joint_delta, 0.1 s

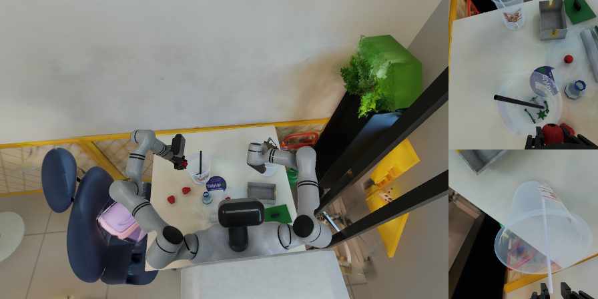R joints 79 83 -149 -74 -131 -88 109, 507 -258 187, 50 -46 -73, 67 74 0, 25. L joints -58 -71 100 55 93 98 -98, 426 217 230, 9 -35 -93, -98 16 -15, 31. Camera -148 41 1277, 52 -3 -85, -9 -100 -2

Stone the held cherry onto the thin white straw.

R493506495511494512497501 L500500500500500500500469
